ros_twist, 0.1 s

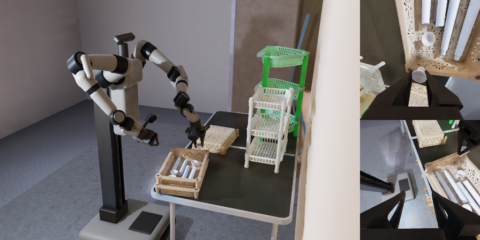R 259 -245 161, 20 70 -69, 96 -28 0, 60. L 467 -136 130, 19 0 -98, -98 -11 -19, 30. Camera 918 -1653 842, -32 88 -34, 94 34 0

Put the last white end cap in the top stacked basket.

right_twist: {linear: {x: 0.001, y: -0.008, z: -0.002}, angular: {x: 0.00, y: 0.00, z: 0.00}}
right_gripper: {position: 0.059}
left_twist: {linear: {x: -0.011, y: -0.071, z: -0.062}, angular: {x: 0.01, y: 0.00, z: 0.05}}
left_gripper: {position: 0.000}
